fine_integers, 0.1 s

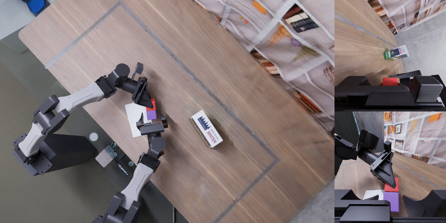R 506 6 75, 55 80 -23, 82 -57 2, 73. L 530 36 86, 41 -88 -26, -26 -38 89, 38. Camera 463 -128 1437, 7 7 -99, 72 -70 0
50574,594,7489,-18506,-9892,-14791,7324,52956,3581,8581,18702,271,5856,3822

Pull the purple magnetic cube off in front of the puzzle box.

50641,547,6743,-18939,-9656,-14427,7172,53076,3615,8779,18697,186,5954,0
